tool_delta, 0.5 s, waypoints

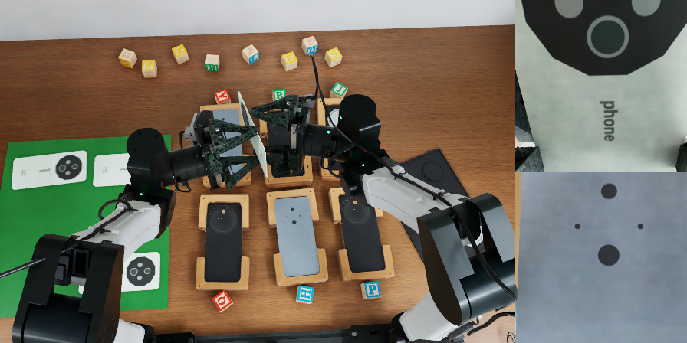R 3 706 351, -97 13 22, 6 94 -32, 99. L -7 695 317, 96 3 29, -6 -95 32, 73. Camera 916, 0 93 36, 100 0 0

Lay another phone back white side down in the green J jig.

R500498503499500500501 L500500500500500500489
